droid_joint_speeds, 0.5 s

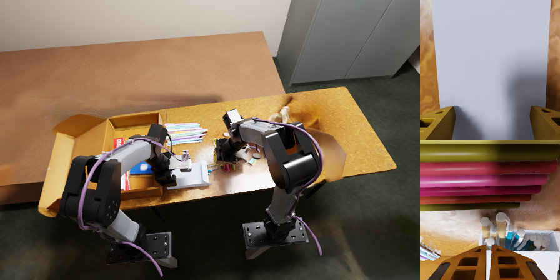R joints 16 101 56 -36 -29 105, 283 -63 44, -1 51 -86, -100 -5 -1, 0. L joints -16 93 49 -41 18 73, 246 104 41, -1 -31 -95, -100 1 0, 60. Camera -128 -14 854, 53 -3 -85, -10 -99 -2

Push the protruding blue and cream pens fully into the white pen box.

[0.16, 0.13, 0.13, -0.07, 0.31, 0.10, 1.00, 0.00, 0.01, 0.01, 0.00, 0.00, 0.00, 0.35]
